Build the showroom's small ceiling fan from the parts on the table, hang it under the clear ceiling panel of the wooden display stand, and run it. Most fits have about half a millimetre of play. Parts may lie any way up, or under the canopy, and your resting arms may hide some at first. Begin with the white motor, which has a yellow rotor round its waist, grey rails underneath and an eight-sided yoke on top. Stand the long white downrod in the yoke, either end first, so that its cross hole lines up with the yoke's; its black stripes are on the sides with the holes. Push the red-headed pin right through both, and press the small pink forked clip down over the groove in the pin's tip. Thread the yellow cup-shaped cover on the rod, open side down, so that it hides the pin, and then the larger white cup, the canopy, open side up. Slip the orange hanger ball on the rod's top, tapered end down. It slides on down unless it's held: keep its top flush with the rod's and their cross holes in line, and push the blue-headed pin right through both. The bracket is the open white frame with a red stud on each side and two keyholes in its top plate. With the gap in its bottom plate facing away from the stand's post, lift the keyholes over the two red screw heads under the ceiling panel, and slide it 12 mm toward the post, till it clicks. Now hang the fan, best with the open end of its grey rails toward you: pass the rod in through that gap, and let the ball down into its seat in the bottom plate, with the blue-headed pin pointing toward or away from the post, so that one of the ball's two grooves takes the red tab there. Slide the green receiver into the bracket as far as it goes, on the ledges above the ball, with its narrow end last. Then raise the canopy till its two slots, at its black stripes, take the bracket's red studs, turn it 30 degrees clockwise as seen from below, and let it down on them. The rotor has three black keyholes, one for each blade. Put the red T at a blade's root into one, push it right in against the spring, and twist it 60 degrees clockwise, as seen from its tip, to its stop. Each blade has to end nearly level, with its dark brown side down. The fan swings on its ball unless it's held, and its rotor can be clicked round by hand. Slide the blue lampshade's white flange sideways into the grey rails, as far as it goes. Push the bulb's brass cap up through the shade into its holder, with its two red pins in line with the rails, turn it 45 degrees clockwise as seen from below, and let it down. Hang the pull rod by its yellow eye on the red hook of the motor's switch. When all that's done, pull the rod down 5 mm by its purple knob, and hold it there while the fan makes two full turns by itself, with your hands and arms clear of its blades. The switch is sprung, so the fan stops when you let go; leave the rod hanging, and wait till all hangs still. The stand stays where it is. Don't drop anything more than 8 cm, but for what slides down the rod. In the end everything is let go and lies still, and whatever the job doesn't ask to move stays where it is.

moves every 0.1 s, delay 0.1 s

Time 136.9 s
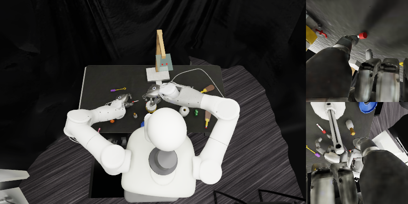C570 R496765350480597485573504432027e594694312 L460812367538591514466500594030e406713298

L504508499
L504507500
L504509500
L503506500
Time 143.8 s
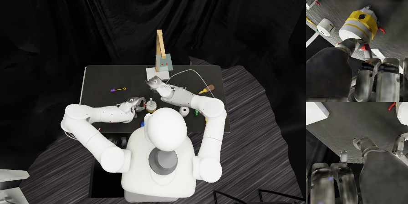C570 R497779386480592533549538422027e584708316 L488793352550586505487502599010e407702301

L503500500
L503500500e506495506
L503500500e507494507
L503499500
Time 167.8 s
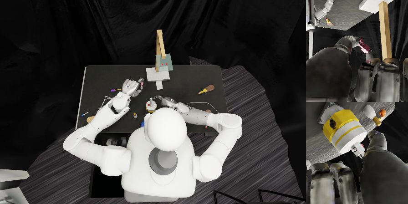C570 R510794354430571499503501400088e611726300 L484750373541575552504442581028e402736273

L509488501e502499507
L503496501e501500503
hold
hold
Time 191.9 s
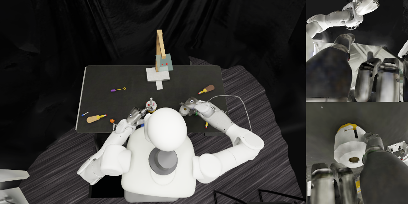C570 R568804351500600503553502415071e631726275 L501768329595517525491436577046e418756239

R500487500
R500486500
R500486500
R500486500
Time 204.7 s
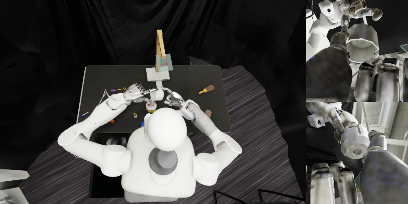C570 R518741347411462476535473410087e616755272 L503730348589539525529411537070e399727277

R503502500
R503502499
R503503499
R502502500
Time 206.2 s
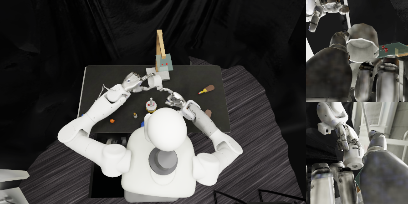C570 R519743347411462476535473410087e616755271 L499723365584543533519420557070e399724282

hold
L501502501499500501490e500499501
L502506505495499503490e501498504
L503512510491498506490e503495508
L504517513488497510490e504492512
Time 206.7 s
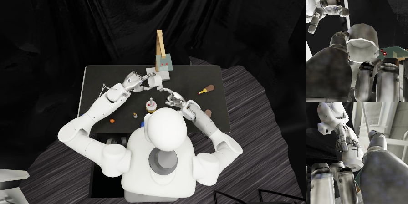C570 R519743347411462476535473410087e616755271 L500725367582548531521424562070e400723284

L503521515486495513490e505490514
L500524516485494516490e505487516
L495526515484493519490e506484517
L489527513485492521490e506482516
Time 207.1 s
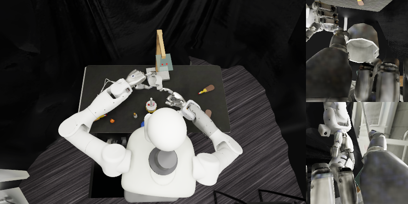C570 R519743347411462476535473410087e616755271 L500736373566571523529447579070e402718290

L483525511486492523490e506480515
L476522509487492524490e506479514
L471517508489491524490e506479512
L468511506491491523490e505479510
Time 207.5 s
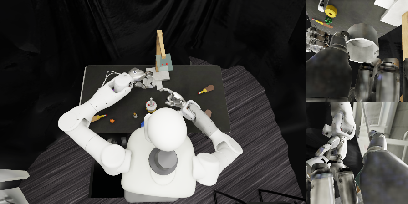C570 R519743347411462476535473410087e616755271 L490747378534593511531478592070e404709296

L468505503493493520490e504481507
L471501502495494517490e503484505
L478500502497495513490e503488504
L488499501498498507490e502493502
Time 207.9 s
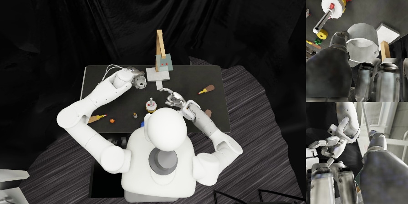C570 R519743347411462476535473410087e616755271 L477749379505600502524496597070e405702299

L496499500e501498501
hold
hold
hold
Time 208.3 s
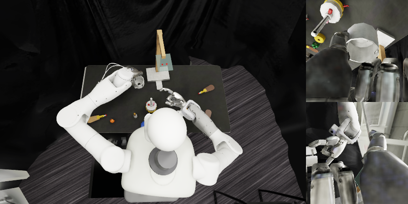C570 R519743347411462476535473410087e616754272 L475749379501600501523499597070e406700300

hold
R499502500501500499500e500499501
R497507499503500496500e501497502
R496513498505499491500e503494504
R495520497507499487500e505491506
R495526496510499483500e506489507
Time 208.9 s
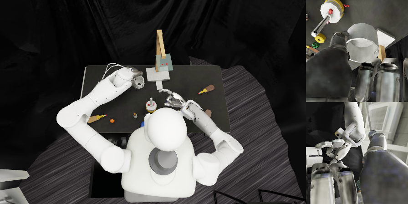C570 R518747346408473473534476409087e617753273 L475749379501600501523499597070e406700300

R497532497513498480500e506487508
R502537498514497478500e507485509
R507541498515497476500e508483508
R514543500517497475500e509481507
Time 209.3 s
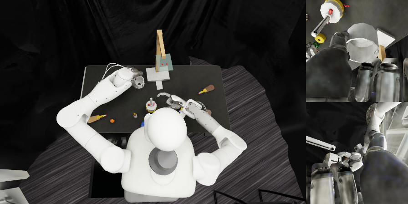C570 R518763345406509467531485406087e620747277 L475749379501600501523499597070e406700300

R522545502517496474500e509480507
R529546503517495473500e508480505
R535544505517494473500e508481504
R541540506516494473500e508481503
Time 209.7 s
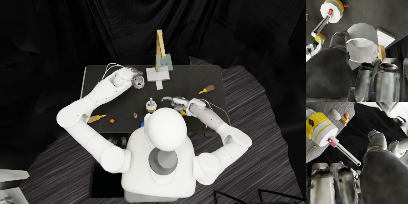C570 R529783346422554470535498406087e624738279 L475749379501600501523499597070e406700300

R546536506515494474500e508481501
R548533506513493476500e507482500
R548527506512493478500e506484500
R545521506510494481500e506486498
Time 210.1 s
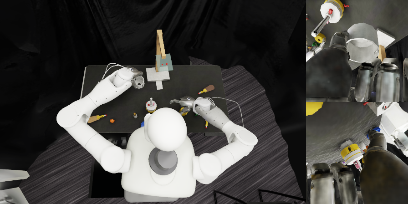C570 R549798349452585479545504411087e627730280 L475749379501600501523499597070e406700300

R541517505508495484500e504489498
R534513503506496486500e504491498
R524508503504497490500e502493499
R514504502502498495500e501496500
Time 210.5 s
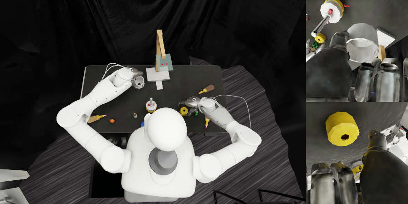C570 R565805351475596487553502415087e629726279 L475749379501600501523499597070e406700300

R505500501e501499499
hold
hold
hold
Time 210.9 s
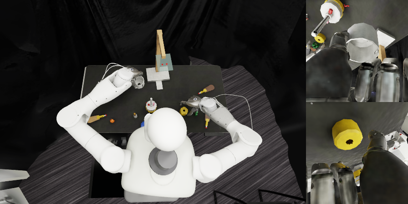C570 R568805352478597488554502416087e629725279 L475749379501600501523499597070e406700300

hold
R500506500500500500494
R500512500500500500494
R499514499
R499509500
R500508501
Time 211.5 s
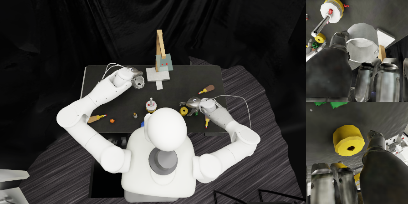C570 R568810351478597488554502416084e628727280 L475749379501600501523499597070e406700300

R500510501
R499507500
R499504500500500500491
R500503500501500500491
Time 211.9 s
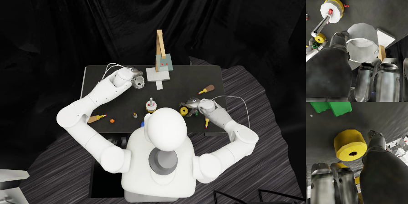C570 R568813351478597488554502416081e627728281 L475749379501600501523499597070e406700300

R500502501501500500488
R500502501500500500491
R499501500500500500460
R499500500500500500460
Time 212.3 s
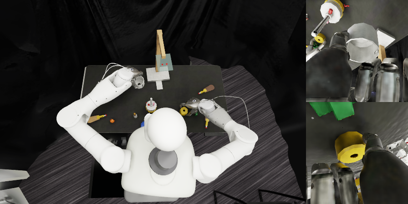C570 R568814351478597488554502416063e627728281 L475749379501600501523499597070e406700300

R500500501500500500460
R500500500500500500460
R499500500500500500460
R500494501
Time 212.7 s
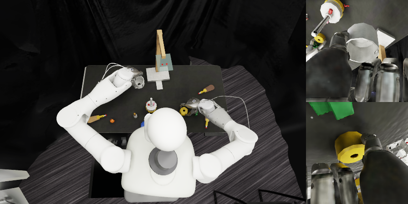C570 R568814351478597488554502416060e627728281 L475749379501600501523499597070e406700300

R500488500
R500486500
R501487501
R501486501
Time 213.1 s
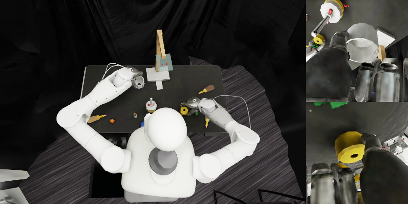C570 R568810351478597488554502416060e628726280 L475749379501600501523499597070e406700300

R500487500
R500493500
hold
hold
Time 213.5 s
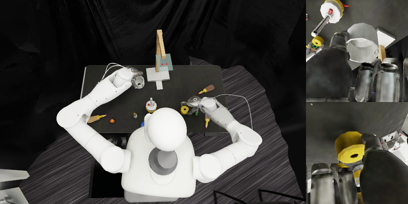C570 R568806351478597488554502416060e629725279 L475749379501600501523499597070e406700300

hold
R492491507501501501490e499498503
R470465525504502504490e495493514
R445433540507502506490e489484526
R428410541508501506490e484475534
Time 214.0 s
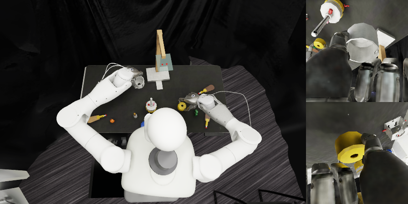C570 R558794358474596492552507415060e627722283 L475749379501600501523499597070e406700300

R422400528508499505490e480467535
R424402509507497502490e478461531
R436416493505496498490e478461525
R452438486504495497490e482466517
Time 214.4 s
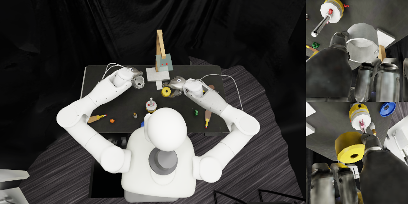C570 R525753366468595501553519417060e619708296 L475749379501600501523499597070e406700300

R473466489503497497490e488479509
R491489495e496492503
hold
hold
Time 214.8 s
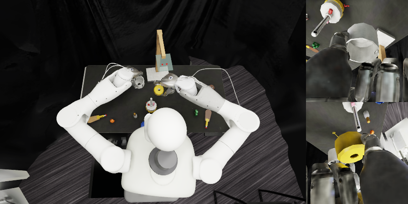C570 R515740362471596503556520420060e613700301 L475749379501600501523499597070e406700300

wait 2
R491509498497501500490e493501506
R473529490490503498490e479502518
R463544482485505495490e468503525
R471536483488504494490e473503520
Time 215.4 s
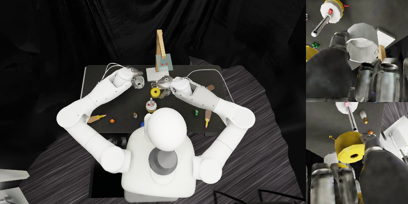C570 R508748359474596495553510416060e609700304 L475749379501600501523499597070e406700300

R488515492496501497490e488502508
R498503499
hold
hold
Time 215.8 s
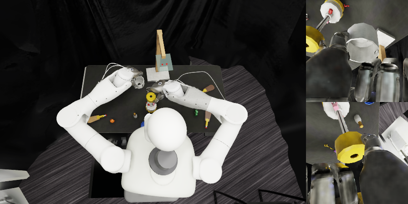C570 R503755356478597489552502415060e603701308 L475749379501600501523499597070e406700300

hold
R500506500
R500512500500499500490
R500509500
R500509500
R501512500500499500490
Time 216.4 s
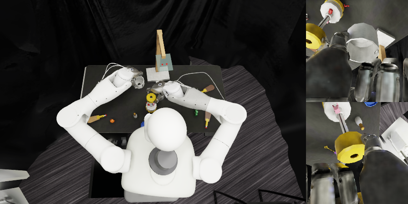C570 R503759356478597488552502415060e603703309 L475749379501600501523499597070e406700300

R500509499
R500508500
R500510500
R500508500
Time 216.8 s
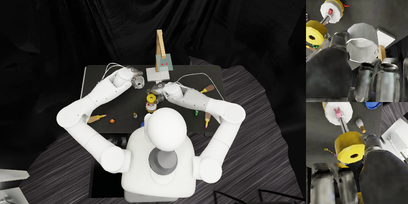C570 R504763356478597488553502415060e603704309 L475749379501600501523499597070e406700300

R500504500
R500504500
R500505500
R499509500
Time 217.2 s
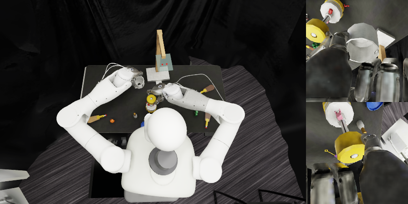C570 R504765356478597488553502415060e602706309 L475749379501600501523499597070e406700300

R499512500500499500490
R500513499
R500509499
R499509500
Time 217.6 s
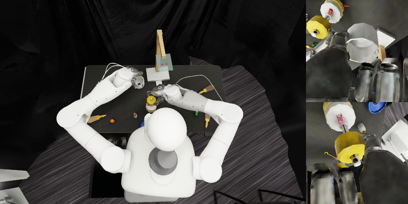C570 R504770356478597488554502416060e602708309 L475749379501600501523499597069e406700300

R499512500
R500514499
R500509500
R499508500
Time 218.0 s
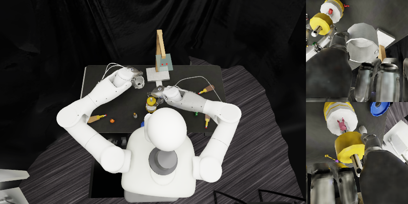C570 R504775356478597488554502416060e601710310 L475749379501600501523499597069e406700300

R499510500
R500510500
R500509500
R499507500
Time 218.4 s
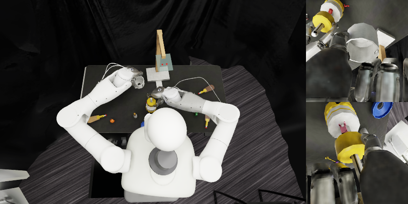C570 R504779356478597488554502416060e601712310 L475749379501600501523499597069e406700300

R499506500
R500506499
R500506499
R500506500
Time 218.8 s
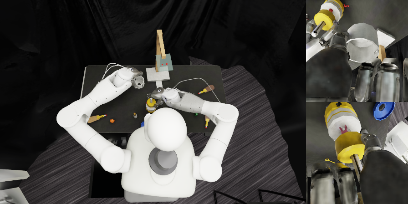C570 R503782356478597488554502416060e600713310 L475749379501600501523499597069e406700300

R499506500
R499505500
R500504500
R500504500
